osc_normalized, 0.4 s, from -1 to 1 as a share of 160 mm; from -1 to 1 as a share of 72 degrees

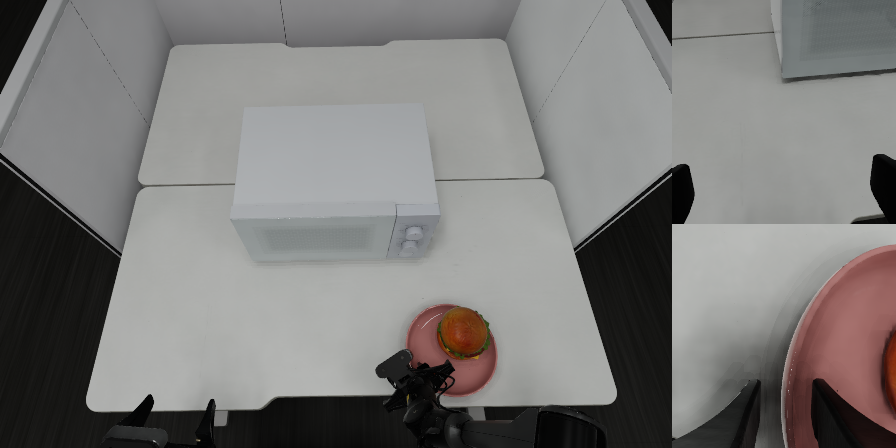R 185 -145 30, 50 -9 -86, 44 -83 34, 29. L 110 288 261, 87 -8 -48, -9 -100 1, 100. Camera 58 17 995, 46 1 -89, -2 -100 -2

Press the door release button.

[0.123, 0.045, 0.203, 0.083, 0.035, -0.008, 0.53, 0.000, 0.000, 0.000, 0.000, 0.000, 0.000, -0.98]
